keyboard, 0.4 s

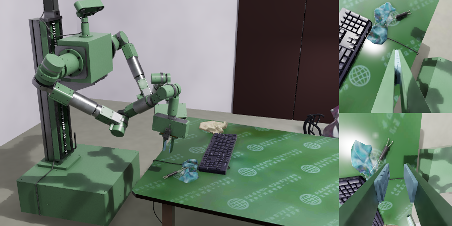R -8 763 1623, -12 99 4, -93 -12 36, 25. L 11 765 1788, 6 87 -50, -99 0 -11, 0. Base. Head -25 50. Camera 884, 0 34 94, 100 0 0

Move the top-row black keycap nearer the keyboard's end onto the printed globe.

R> x1 B 18 5 0.5
